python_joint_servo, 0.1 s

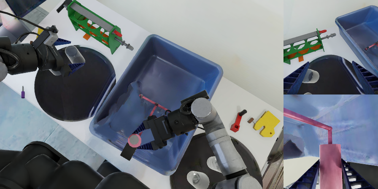R joints -72 -28 65 -67 -132 88 -10, 212 64 133, -72 50 -49, -57 -82 0, 49. L joints 46 67 59 -121 109 51 117, 341 426 254, 75 -29 -59, -36 -93 -1, 103. Camera 190 22 935, 23 16 -96, 57 -82 0
right.servo_j([-1.257, -0.492, 1.129, -1.167, -2.303, 1.535, -0.166])
right.gripper.move(0.049)
left.servo_j([0.809, 1.171, 1.030, -2.118, 1.897, 0.886, 2.048])
left.gripper.move(0.103)

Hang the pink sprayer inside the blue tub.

right.servo_j([-1.262, -0.473, 1.136, -1.137, -2.294, 1.549, -0.190])
right.gripper.move(0.006)
